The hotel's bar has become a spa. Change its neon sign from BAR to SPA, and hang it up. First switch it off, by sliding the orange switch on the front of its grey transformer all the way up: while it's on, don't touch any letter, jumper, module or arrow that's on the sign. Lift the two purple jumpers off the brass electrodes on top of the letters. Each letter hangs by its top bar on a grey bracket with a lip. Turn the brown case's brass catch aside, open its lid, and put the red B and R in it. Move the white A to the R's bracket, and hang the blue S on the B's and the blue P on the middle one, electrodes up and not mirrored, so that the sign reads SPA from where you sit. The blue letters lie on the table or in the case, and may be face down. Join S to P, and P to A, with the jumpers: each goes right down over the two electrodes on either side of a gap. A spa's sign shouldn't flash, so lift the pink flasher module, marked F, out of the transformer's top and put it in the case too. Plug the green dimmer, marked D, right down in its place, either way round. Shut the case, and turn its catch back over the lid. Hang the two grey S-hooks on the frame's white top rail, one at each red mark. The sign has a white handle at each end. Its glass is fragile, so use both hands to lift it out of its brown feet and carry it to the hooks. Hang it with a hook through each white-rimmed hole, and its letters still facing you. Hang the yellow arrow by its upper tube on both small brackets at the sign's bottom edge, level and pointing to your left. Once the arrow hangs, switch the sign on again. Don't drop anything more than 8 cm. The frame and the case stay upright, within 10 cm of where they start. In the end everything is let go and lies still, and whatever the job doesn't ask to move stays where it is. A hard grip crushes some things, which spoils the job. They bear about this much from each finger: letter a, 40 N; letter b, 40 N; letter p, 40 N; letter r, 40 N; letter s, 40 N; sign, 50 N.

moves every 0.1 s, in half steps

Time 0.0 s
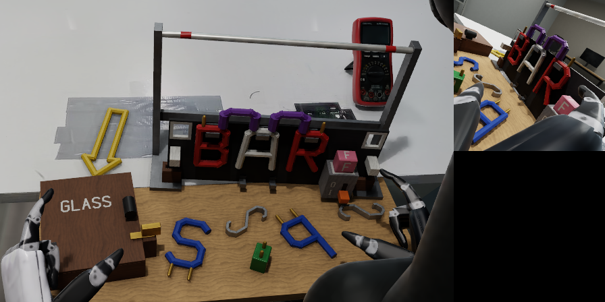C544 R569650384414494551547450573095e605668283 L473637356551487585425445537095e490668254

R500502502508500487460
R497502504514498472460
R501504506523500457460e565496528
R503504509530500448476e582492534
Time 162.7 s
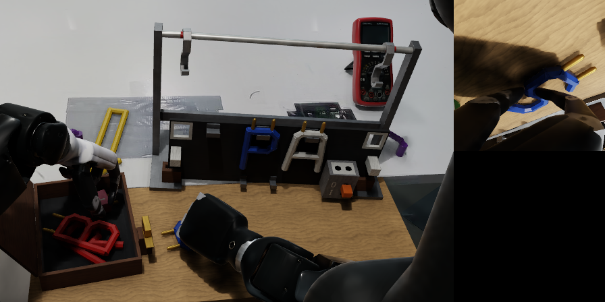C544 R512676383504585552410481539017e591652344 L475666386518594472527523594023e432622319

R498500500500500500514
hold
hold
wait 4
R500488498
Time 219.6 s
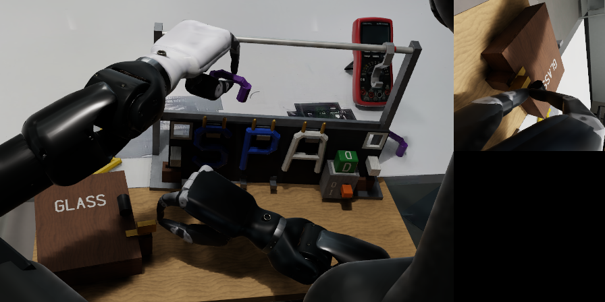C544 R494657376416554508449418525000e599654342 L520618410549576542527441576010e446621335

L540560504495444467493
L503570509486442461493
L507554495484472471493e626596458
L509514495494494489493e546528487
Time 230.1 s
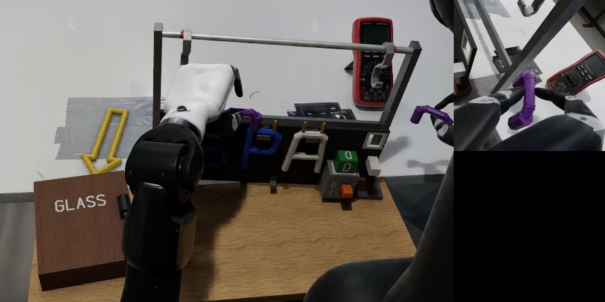C544 R600636422436545562540450577010e625659326 L521627407548570553496441581022e495660325

R400418441504466501494e422512525
R372426453505464505494
R357446467506464503494
R354458474506466501494e412494537
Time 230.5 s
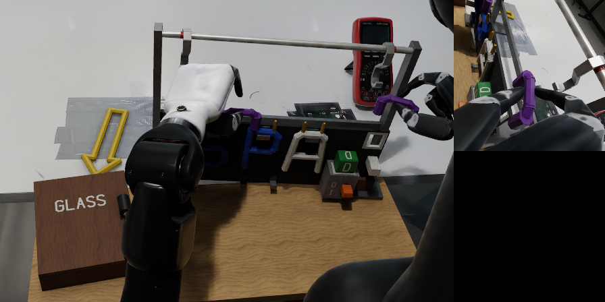C544 R577625414424544547522449583010e612660331 L521627407548570553496441581022e495660325

R351480484502464500494e399496529
R344490489501462504494
R361508495501464504494
R381516498502468502494
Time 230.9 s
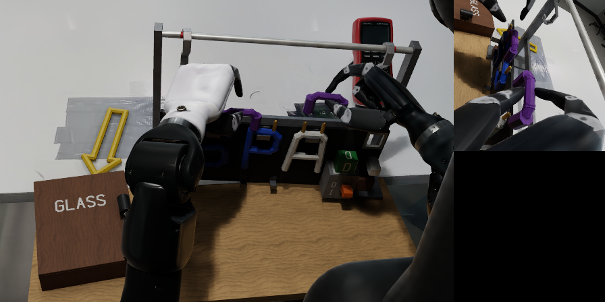C544 R550625412414543528501448585010e597659335 L521627407548570553496441581022e495660325

R419520502500476500494e447492506
R443518500500480500494e457494504
R470508500500490502494
R488502500
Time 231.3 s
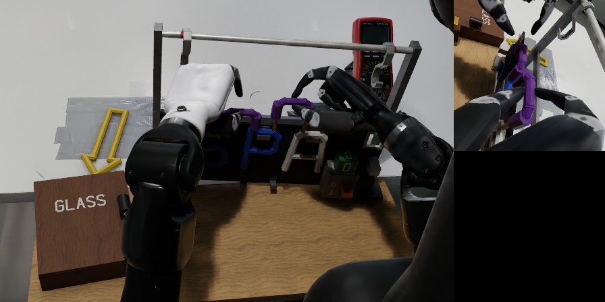C544 R541628412412543519492447585010e591658336 L521627407548570553496441581022e495660325

hold
hold
hold
R504502499
R509508497502498498494
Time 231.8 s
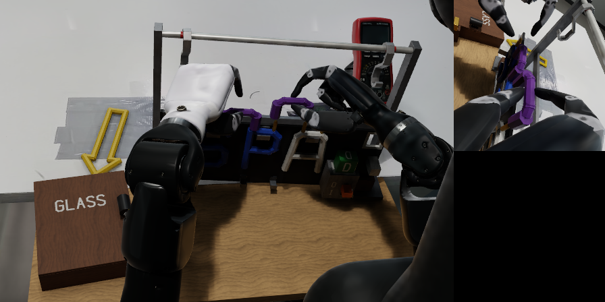C544 R540628412412543518491447584010e591658336 L521627407548570553496441581022e495660325

R508508499
R506506501
R504504501
R504504501
R504502501
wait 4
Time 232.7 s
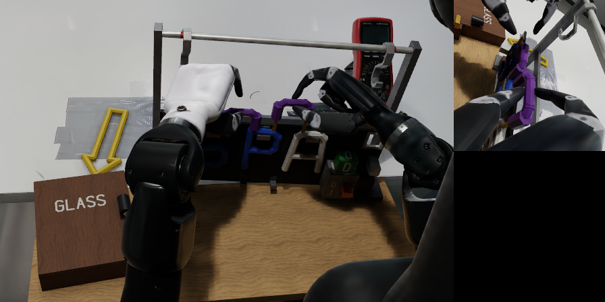C544 R541629412412544518491446584010e592658336 L521627407548570553496441581022e495660325

hold
R500504500
R500510500
R498516500
R498518500
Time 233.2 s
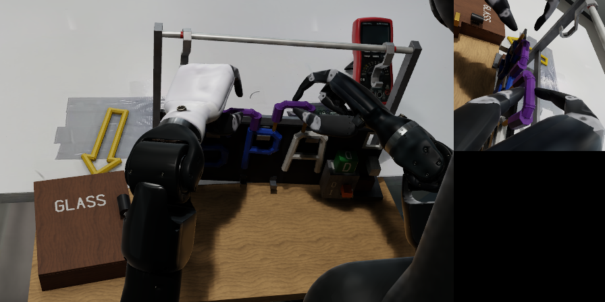C544 R541630412412543519491446584010e592659335 L521627407548570553496441581022e495660325

R498514498
R498514498
R496516499
R496516499
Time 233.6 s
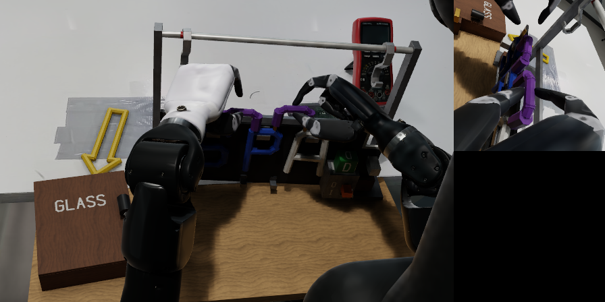C544 R542632413412543519492446584010e592659334 L521627407548570553496441581022e495660325

R496516497
R496516497
R496514497
R496510497
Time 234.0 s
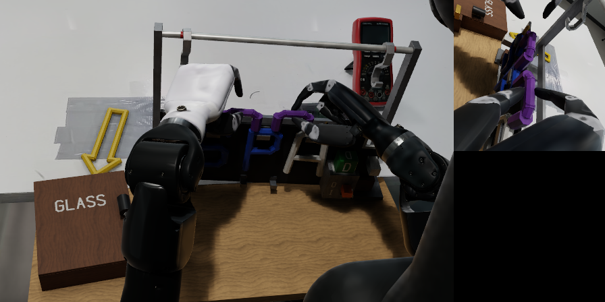C544 R542634413412543519492446584010e593660333 L521627407548570553496441581022e495660325

R496506499
R496506499
R496506497
R496506497
R498504500
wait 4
R500502500500500498521 L496502499508504513509
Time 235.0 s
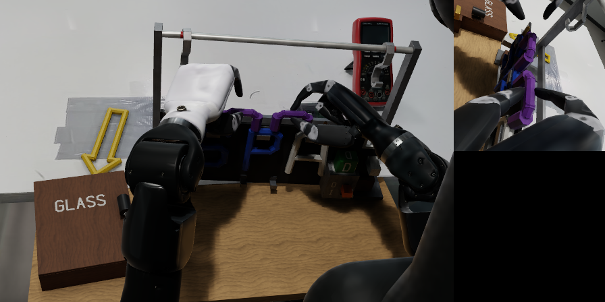C544 R541635412412543519491445583011e593660332 L521627407548570553498440580023e494660325

R500502500500500498521 L492506497516508527509
R500502500500500500514 L479514491525512546507
R500496498500500500505 L470522487530514557500
R507488495 L462528482533516562500
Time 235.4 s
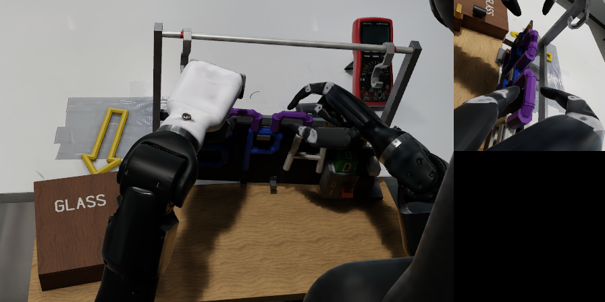C544 R541636412412544518491447584023e593660332 L519628405531571563525430566028e483660322

R513478492 L461532478533516564500e374488461
R525460483 L457540475533516564500e367478456
R535450479 L453544475533516566500
R539462480522500485500 L453552475531518565500
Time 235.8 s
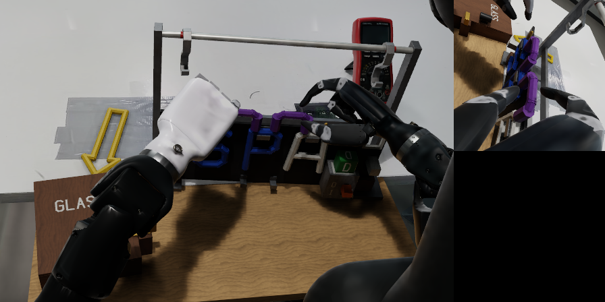C544 R546630409413545518490446583023e596660333 L512633401510561579562434543028e462656314

R541480484541498470500 L457556477529518563500e398460452
R549504481551494457500 L456562483529516563500e401452459
R558516480553494453500 L453564487529516563500
R564530479554496451500 L458568494529516561500
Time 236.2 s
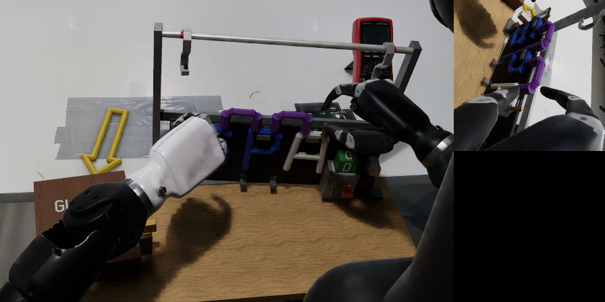C544 R554630405426559534469426560023e610660331 L506643399497541591590461521028e447649308

R566538479554496451500 L462570500529516561500
R566550479552494451500e631482463 L469572507526516554500e460462496
R565558481550494451500e633472461 L474568512523514548500e471466508
R569568484550494447500 L480548513517510537500
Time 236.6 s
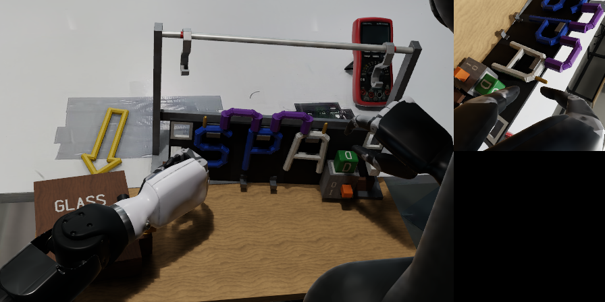C544 R563636402442562553445422531023e628658325 L501655400495522597599490508028e441645306

R565566485550494449500 L486532512511506524500
R558566490548494451500e588460469 L491516507506504513500
R555562494550492451500e575460475 L491506503
R550556501550492451500 L496500501
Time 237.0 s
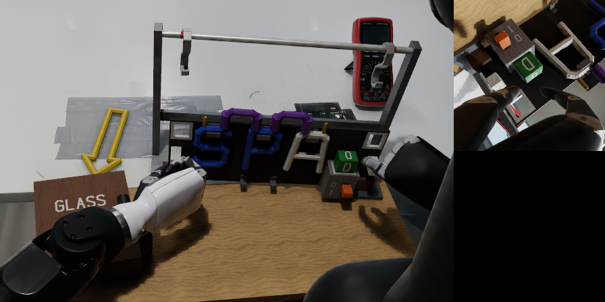C544 R575648401462553576418443498023e645651319 L500659402495517598600500505028e441644307

R544554506549494453500 L496500501
R530540515544494460500e533468509 L496500499
R522530517540494465500e527468520
R515516518531494470500 L496500499
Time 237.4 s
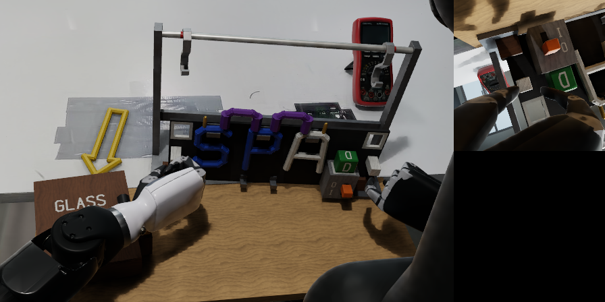C544 R580657402471538588407469483023e650647319 L499659402496517598600500504028e441644308

R508502517521496481500
R499496508511496492500
R497496504
R498494502
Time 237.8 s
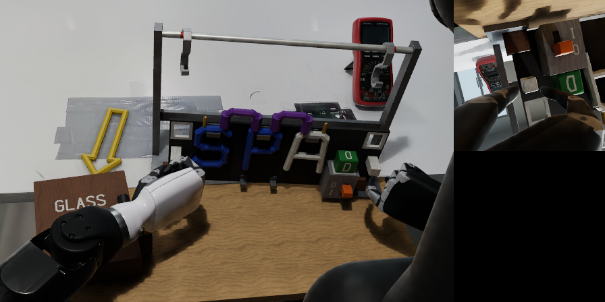C544 R581658405473533591405478480023e651646321 L499659402496517598600501504028e441644307

R498494500
R498494500
R498494500
R498496500
hold
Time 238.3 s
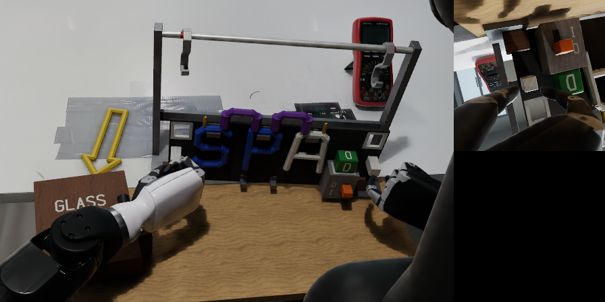C544 R581657405473532591405478479023e651646321 L499659402496517598600501504028e441643308

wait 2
R496502512500500500509 L502500510
R495504521500500500509 L503500521
R494502525500500502506 L504500525
R491500519 L509500520
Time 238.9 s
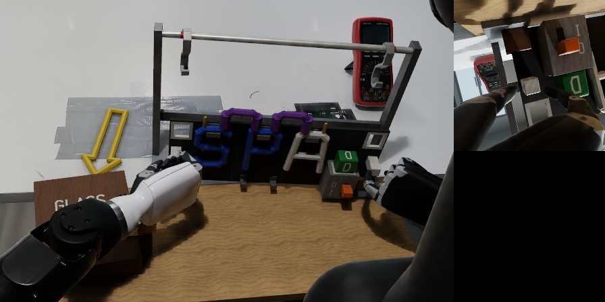C544 R581658408473532591405478479029e650645324 L498659405495517598600502505028e441643310

R492500515 L512500514
R494502513 L510500514
R496504516 L510500516
R496504516 L508502515
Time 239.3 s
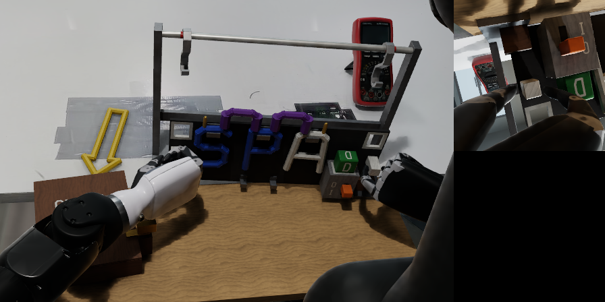C544 R580658411473532591405478479029e648646326 L498659408495516599600502505028e443643312

R494502511 L508500511
R495500505 L509500505
R496500501 L510500501
L510500499
